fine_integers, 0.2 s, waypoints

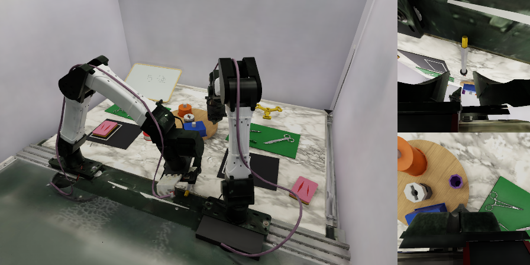R 408 -96 60, 57 29 -77, 43 -90 -2, 0. L 84 -119 58, 21 -23 -95, -11 96 -25, 65. Camera -473 -370 673, 75 29 -59, 37 -93 0
40751,-9579,6014,-27398,-6107,-9817,0,8440,-11858,5783,-2025,29173,-3605,6538

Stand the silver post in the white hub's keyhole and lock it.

42100,-9242,7645,-26772,-6316,-11032,0,8359,-11395,5516,-1897,29253,-3482,6624
